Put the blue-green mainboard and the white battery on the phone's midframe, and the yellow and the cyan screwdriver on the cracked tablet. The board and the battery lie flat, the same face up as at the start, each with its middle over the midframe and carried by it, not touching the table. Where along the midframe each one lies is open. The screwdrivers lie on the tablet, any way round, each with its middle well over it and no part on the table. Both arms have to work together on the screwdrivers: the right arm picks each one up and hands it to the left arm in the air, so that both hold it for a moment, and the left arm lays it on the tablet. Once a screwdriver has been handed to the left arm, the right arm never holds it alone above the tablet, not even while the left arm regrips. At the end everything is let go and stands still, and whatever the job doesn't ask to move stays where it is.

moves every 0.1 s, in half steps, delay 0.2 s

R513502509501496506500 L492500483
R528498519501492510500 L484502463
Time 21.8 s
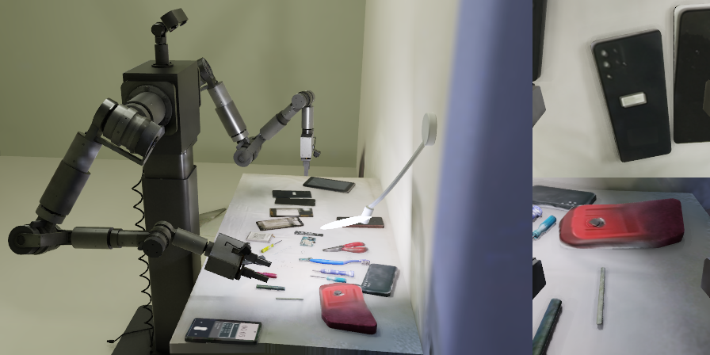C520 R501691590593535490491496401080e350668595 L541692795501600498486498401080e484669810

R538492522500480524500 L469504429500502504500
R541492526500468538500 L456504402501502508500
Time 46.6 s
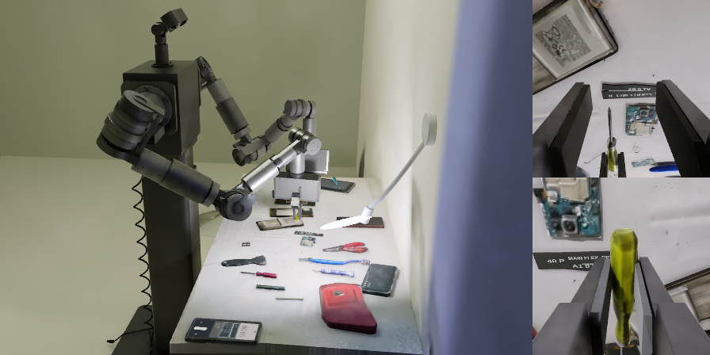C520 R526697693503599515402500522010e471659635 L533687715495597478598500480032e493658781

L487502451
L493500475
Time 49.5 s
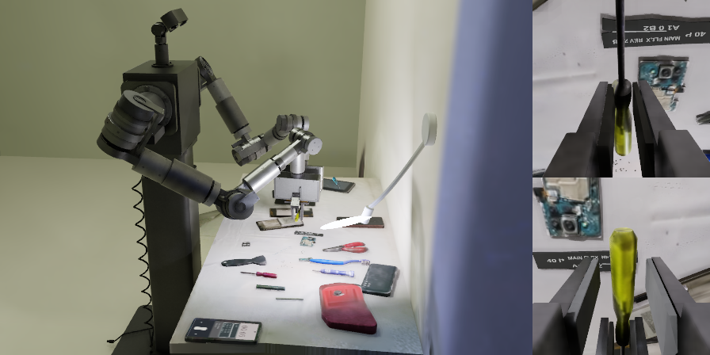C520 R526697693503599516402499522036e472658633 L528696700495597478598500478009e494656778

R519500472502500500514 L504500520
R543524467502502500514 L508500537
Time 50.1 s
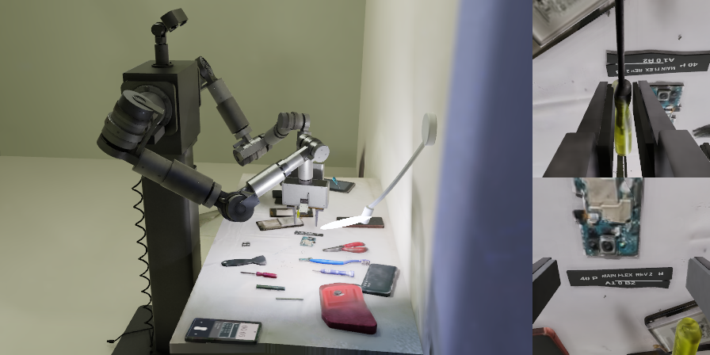C520 R535704687505598519403500525069e473659629 L531696714495597478597499477009e495659789

R500520500 L534510631498488502493
R498506500 L536508631496486502493
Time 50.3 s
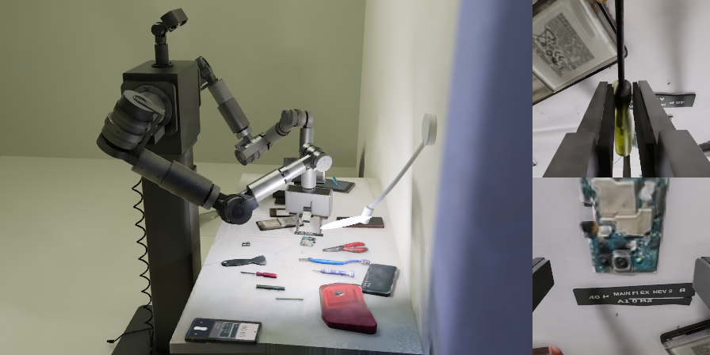C520 R536708687505598519403500526072e472660628 L534697727496597476598499480009e494660799

L536508631494486501493e470520579
Re507496489 L534510633496484500493e465518574
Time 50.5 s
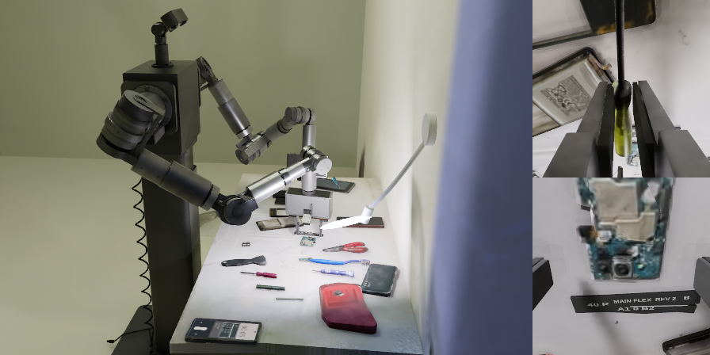C520 R536709687505598519403500526072e472660628 L538697740496597474599500484009e492662809

Re507496489 L531512627494484501493
R504500496 L533508629494486501493
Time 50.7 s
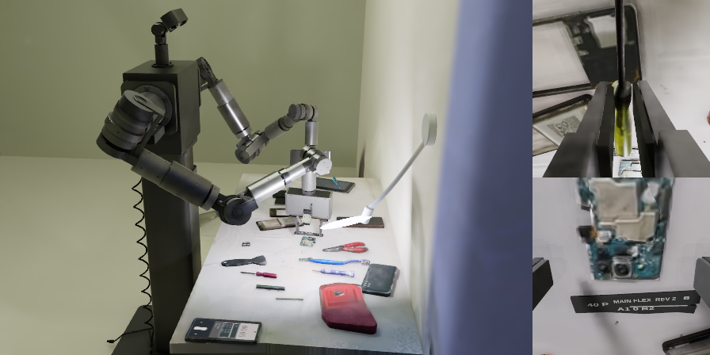C520 R535709687504598519403499525072e472660628 L542698754497596472599500490009e489664817

R500500500 L534508633496486500493
L534508633496484500493
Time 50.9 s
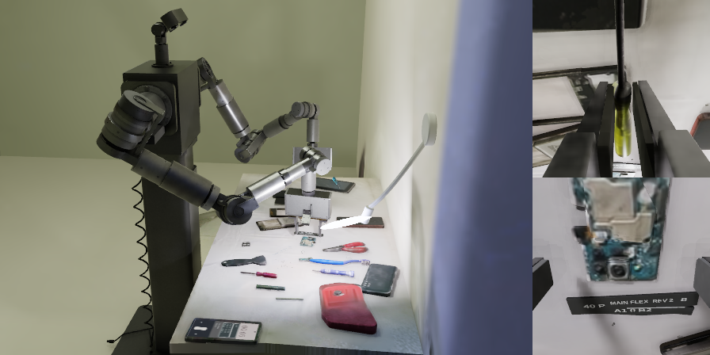C520 R536709687504598519403499525072e472660627 L545698767499595469600500494009e486664825

L534508633496484500493e475494555
L534508631496486500493e479492546
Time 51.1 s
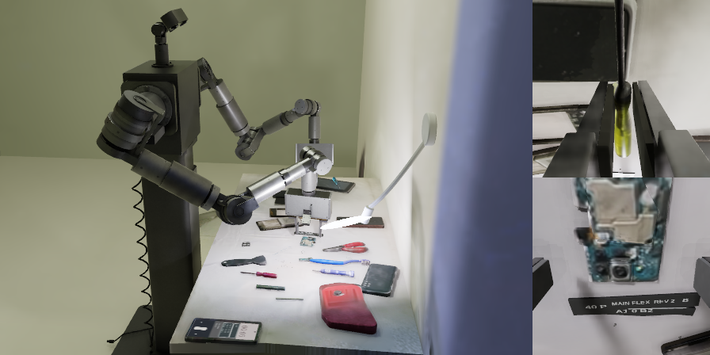C520 R536709687504598519403499525072e472660627 L549699781500594467600500499009e484663833

L531508627494486501493
L533508629496486500493
